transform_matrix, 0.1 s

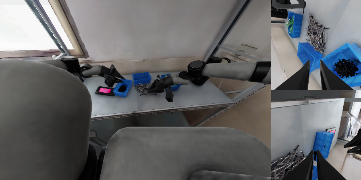R 373 -22 104, -3 81 -59, -4 59 81, 6. L 431 138 139, 19 -77 -61, -34 53 -77, 18. Base. Camera 65 61 430, 69 0 -72, 0 -100 0
right matrix: -0.999 -0.042 -0.030 0.373 -0.049 0.586 0.809 -0.022 -0.016 0.809 -0.587 0.104; gripper: 0.006
left matrix: -0.923 -0.337 0.186 0.431 -0.350 0.535 -0.769 0.138 0.160 -0.775 -0.612 0.139; gripper: 0.018
base: 0.000 0.000 0.000

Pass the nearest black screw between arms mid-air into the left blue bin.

right matrix: -1.000 -0.011 -0.011 0.371 -0.014 0.386 0.922 -0.007 -0.006 0.922 -0.386 0.118; gripper: 0.001
left matrix: -0.988 -0.126 0.093 0.426 -0.140 0.452 -0.881 0.107 0.070 -0.883 -0.464 0.149; gripper: 0.017
